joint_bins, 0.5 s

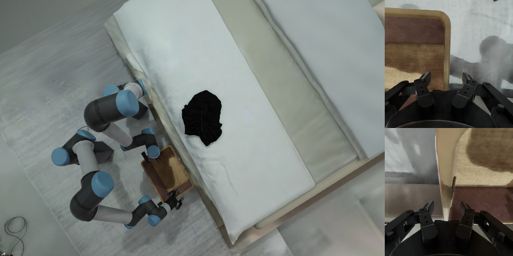R joints -186 -35 86 -151 -53 107, 758 -56 232, 21 58 -79, -94 35 0, 58. L joints -214 -62 132 -163 -102 76, 417 71 235, -7 -20 -98, -94 35 0, 69. Camera 598 327 1587, -6 6 -100, 79 61 -1

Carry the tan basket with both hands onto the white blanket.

128 128 127 130 129 128 12 127 127 128 129 130 128 53
